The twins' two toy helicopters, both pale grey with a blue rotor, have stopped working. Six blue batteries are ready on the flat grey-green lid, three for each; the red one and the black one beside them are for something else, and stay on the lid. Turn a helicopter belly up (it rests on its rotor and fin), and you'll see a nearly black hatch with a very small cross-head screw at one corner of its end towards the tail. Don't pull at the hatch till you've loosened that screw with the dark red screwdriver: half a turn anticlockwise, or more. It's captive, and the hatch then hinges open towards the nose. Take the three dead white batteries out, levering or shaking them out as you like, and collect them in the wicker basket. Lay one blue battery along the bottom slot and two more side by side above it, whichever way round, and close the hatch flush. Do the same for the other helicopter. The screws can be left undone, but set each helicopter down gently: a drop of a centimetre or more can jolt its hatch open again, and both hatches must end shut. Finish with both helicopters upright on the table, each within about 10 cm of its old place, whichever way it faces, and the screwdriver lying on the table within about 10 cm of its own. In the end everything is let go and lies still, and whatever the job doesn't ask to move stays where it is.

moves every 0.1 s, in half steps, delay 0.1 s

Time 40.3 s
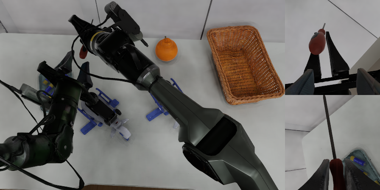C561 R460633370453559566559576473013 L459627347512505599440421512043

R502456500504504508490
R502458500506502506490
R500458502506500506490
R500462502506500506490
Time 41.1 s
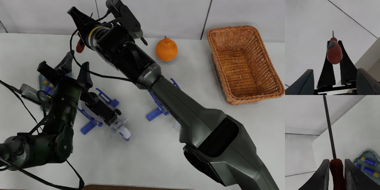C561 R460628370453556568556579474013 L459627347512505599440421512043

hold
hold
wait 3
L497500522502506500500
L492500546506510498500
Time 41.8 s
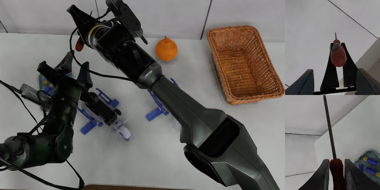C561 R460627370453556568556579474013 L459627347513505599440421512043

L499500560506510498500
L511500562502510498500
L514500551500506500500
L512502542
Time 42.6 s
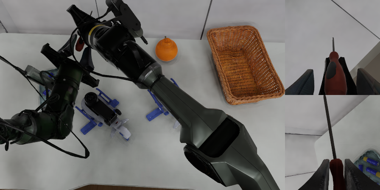C561 R460627370453556568556579474013 L459627360516502599438422512043

L502504502
L502502504
L502502502498502502460
L502500502500502502460
L500500500500500502471
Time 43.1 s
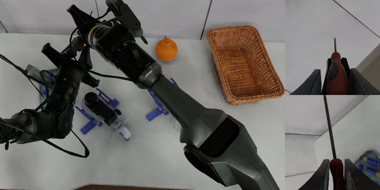C561 R460627370453556568556579474013 L460627360517503599439422513017

L500500500500500500483
L502500500500500502483
L500500500500500502483
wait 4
R500498500500500500524
R500498500500500500524
R500500500500500500519
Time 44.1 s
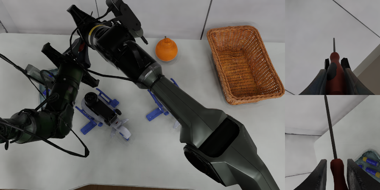C561 R460626370453556568555579474034 L460628360517504598440421513017

R500506500
R502506500
R502506500
R500506500
R500506500
R500504500
hold
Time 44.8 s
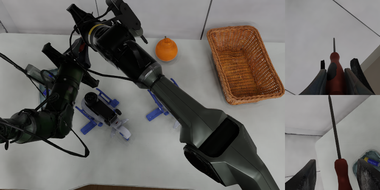C561 R460627370453556568556579474036 L460628360517504598440421513017

hold
R511484479
R524468461
R532454453
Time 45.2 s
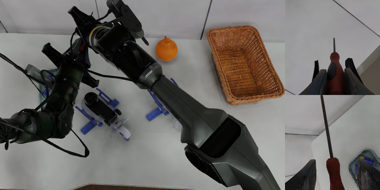C561 R462629367455560566558576471036 L460628360517504598439422513017

R530434453508498506500
R517442471508498506500 L491502488499504522490
R507460488508500506500 L483504475498506544490
R502478498506500504500 L480510457497512574490
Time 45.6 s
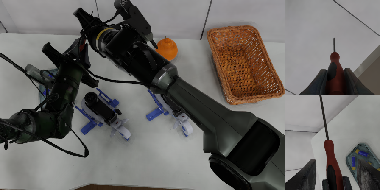C561 R466621362454558567557578472036 L459627359518504598446417514017

R500488500 L480516445496518594490
R500486500 L487518438499526606490
R498482500 L495518436501530608490
R498484500 L507518434505534608490
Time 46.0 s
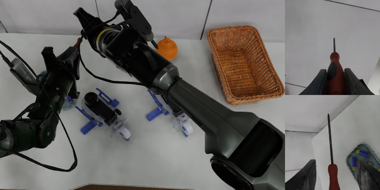C561 R466622362454557568556578473036 L456628350525515596496402517017

R498490500 L513518433507538606490
R500494500 L519518435509542604490
L523518435511544604490
L529516435514546601490
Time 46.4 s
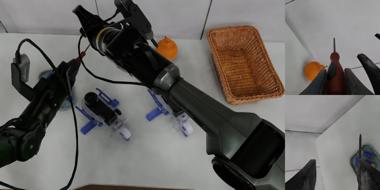C561 R466620362453556568556579474036 L458629341534527590551414506017

L531516435518550599490
L533514434520552597490
L535512436522554597490
L535508438526556595490
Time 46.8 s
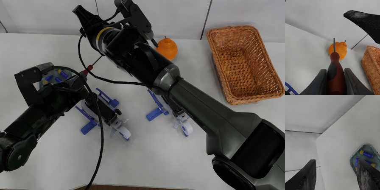C561 R466620362453556568556579474036 L462629331542537583585452478017

L534502442528558591490
L532496447530558589490
L530494449532560587490
L524492451534560587490
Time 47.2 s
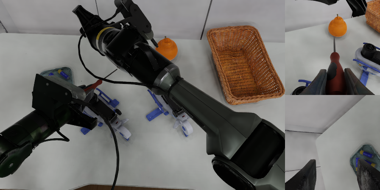C561 R466620362453556568556579474036 L467628323548547574584501445017

L520490453534560587490
L514488455534562585490
L510488458532562585490
L508488460532566583490
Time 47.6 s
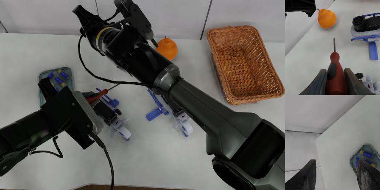C561 R466620362453556568556579474036 L471625317548556567548548426017

L506488462527564579490
L501488466528566581490
L497490466526566581490
R508514490505488488500 L491494472524568583490
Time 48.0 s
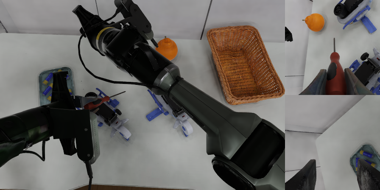C561 R466620362453556568556579474036 L472621313546565560495570429017

R517526481513476475500 L487498477522568585490
R528540465523462467500 L483500481518570583490
R534544456526456465500 L481500483516572583490
R544546448529454467500 L477504487509568578490
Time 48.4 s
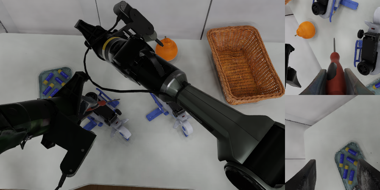C561 R470627355451559564572569492036 L471618311536576553440563450017

R550548444531454467500 L477504489505562572490
R555554436531456471505 L480506491501550560490
R555558430533456473505 L482508491498542550490
R557570421535456472500 L486508493497526532490
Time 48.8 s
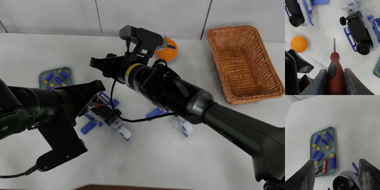C561 R480637343445559559582553522041 L470617310525585547411540476017

R554578416537456472500 L490508492497514518490
R548592410541456468500 L494508492496506510490
R542602408545456466500 L496508492496502506490
R526606411545458466500 L496508492496502506490
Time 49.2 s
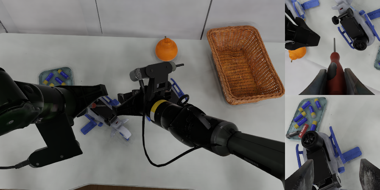C561 R490653327441559555579531552041 L469618310522586545408534481017

R510606411544456464500 L496506492
R499592430537462470505 L496504496
R498580446529470475505 L498502498
R499548472515484487500
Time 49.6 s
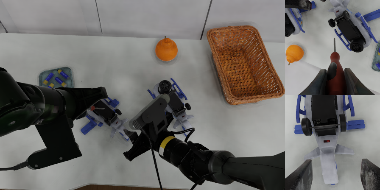C561 R491668313437558552566504575045 L468618309521587544407532481017

R500524490508494494500
R502512500
R502510502
R504512502
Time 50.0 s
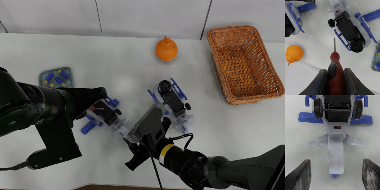C561 R491670312437558552563499578045 L468618309521587544407532481017

R504512502
R502510502
R502506500
hold
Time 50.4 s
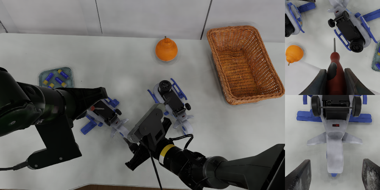C561 R491671312438558552564500577045 L468618309521587544407532481017

hold
hold
R487516513
R471532525
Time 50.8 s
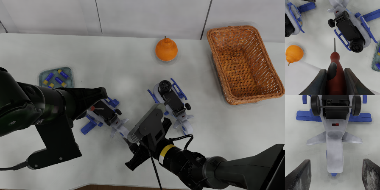C561 R491672312438558552564500577045 L468618309521587544407532481017

R463534532500502502500
R461526532
R467516527
R471510525
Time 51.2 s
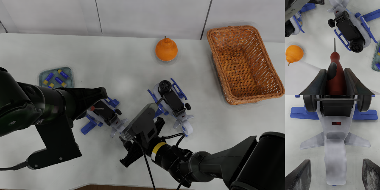C561 R486678316438559552565500576045 L468618309521587544407532481017

R481504517
R488498511
R492494506
R494492506
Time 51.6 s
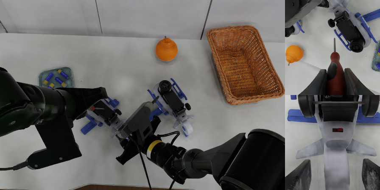C561 R484680318438559552565500576045 L468618309521587544407532481017

R494492506
R496494504
R496498502500500500460
R498498500500500500460
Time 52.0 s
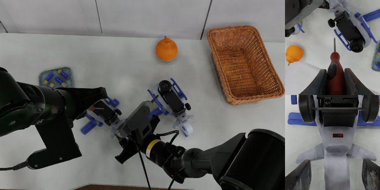C561 R483679318438558553565500576031 L468618309521587544407532481017

R500500500500500500470
R502502500500500500486
R502502500500500500485
R502502500500500500485
R500502498
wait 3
R502482504504500498490 L503522512496498502490
R504464506508500498490 L507542526494498504490
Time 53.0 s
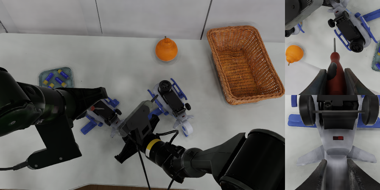C561 R483679318438558553565500576016 L468619309520588544407531481017

R509452516528500489490 L511554530494498504490
R511442526547500484490 L513554527
R510440538561502479490 L513534515
R506438544565502479490 L508518508
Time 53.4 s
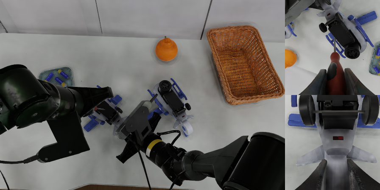C561 R486676320443555561563481575016 L469627314517589542406527479017

R502444538553502484490 L506506502
R497454528542502488490 L504504500
R493460518528502497490 L504504500
R489464515518502503490 L504504500
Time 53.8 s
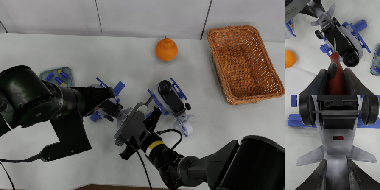C561 R488673324449548572559458569016 L469627314517589542406528479017

R487462513512500507490 L504502500
R487464513510500510490
R487464513510500510490
R486462511510500510490
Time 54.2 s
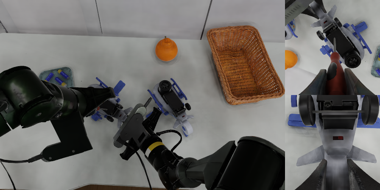C561 R488673325449546573559457569016 L470628314518589542407529479017

R488468509508500508490
R492476506506500506490
R494484502
R496488502
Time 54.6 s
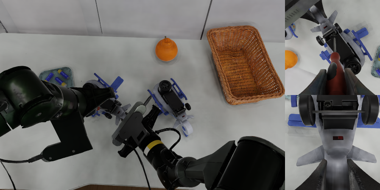C561 R486670326448543574560456567016 L470628314518589542407529479017

R498492500
R500496500
hold
hold
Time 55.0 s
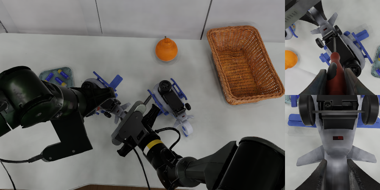C561 R486669326448542575560456567016 L470628314518589542407529479017

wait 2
L502506504
L504510508
L504512508
L504512508
L504508506
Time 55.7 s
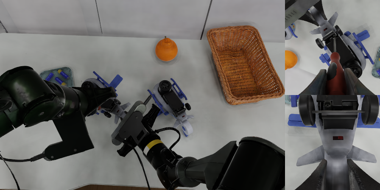C561 R486669326448542575560456567016 L470629315518589542407529479017

L502506502
hold
hold
hold
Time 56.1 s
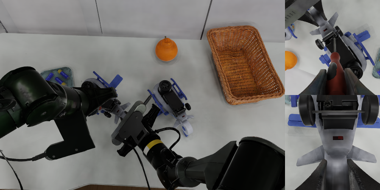C561 R486669326448542575560456567016 L471630315518589542407529479017

hold
L500502502
L500504504
L502508504
L502508504
L502506502
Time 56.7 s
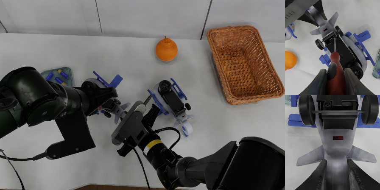C561 R486669326448542575560456567016 L471631316518589542407529479017

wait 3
L500504502
L500506504
L502508504
L502510506
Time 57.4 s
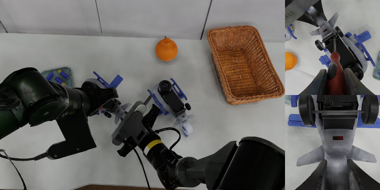C561 R486669326448542574560456567016 L471631316518589542407529479017

L500508504
L500506504
R496496500 L500504504498488494490
R496496500 L498504504495476488490
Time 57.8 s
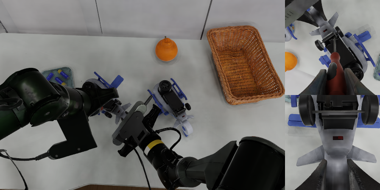C561 R487670326448542574560456567016 L471632316519589542407530479017

R496496500 L498504504493460480490
R496496500 L498504504491450476490
R496494502 L498502504489446474490
R496492502 L498500504489444474490
